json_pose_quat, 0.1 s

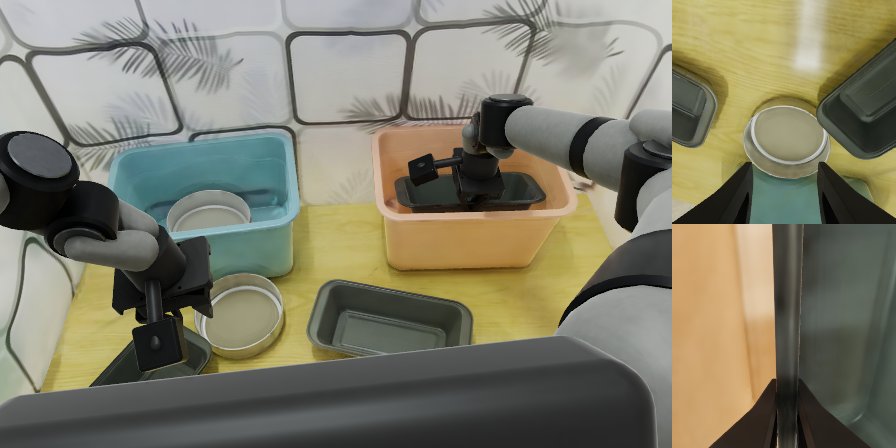R 530 -278 127, -1 -1 -100, 99 -10 -1, 9. L 289 143 263, 1 -14 -99, -12 98 -14, 34. Camera -48 -10 790, 65 -4 -76, -10 -99 -3
{"right": {"position": [0.530, -0.278, 0.127], "rotation": [0.002, 0.742, 0.670, -0.006], "gripper": 0.009}, "left": {"position": [0.289, 0.143, 0.263], "rotation": [0.003, -0.058, 0.996, -0.069], "gripper": 0.034}}

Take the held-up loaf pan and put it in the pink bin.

{"right": {"position": [0.531, -0.274, 0.103], "rotation": [0.001, 0.736, 0.677, -0.001], "gripper": 0.000}, "left": {"gripper": 0.035}}
